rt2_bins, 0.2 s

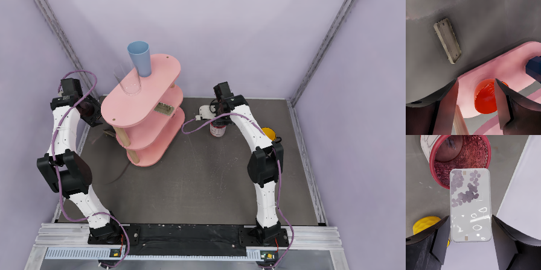R 504 -168 161, 45 6 -89, 89 10 45, 54. L 461 400 193, 54 6 -84, 67 -63 39, 46. Camera -108 -36 973, 53 -1 -85, 1 -100 2

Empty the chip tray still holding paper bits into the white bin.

0 128 129 128 129 128 130 136 128 128 128 128 128 128 123
